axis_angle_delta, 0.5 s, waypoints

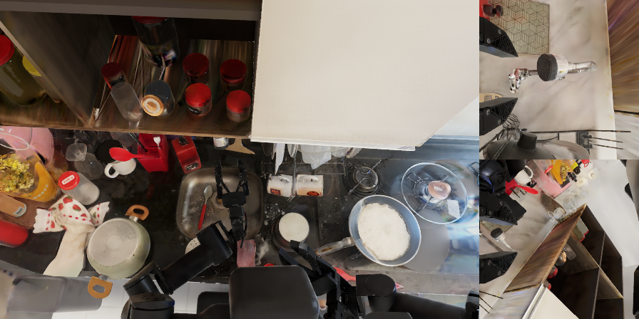R 219 -81 318, 54 77 35, 37 -59 72, 40. L 524 104 225, 95 18 24, 18 -98 0, 60. Camera 74 54 1197, 43 1 -90, 5 -100 1

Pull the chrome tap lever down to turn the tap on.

right position: 0.0 0.0 0.0; gripper: 4.0
left position: -0.9 -0.7 0.1; rotation: -0.40 -0.41 -0.82 0.6; gripper: 6.0
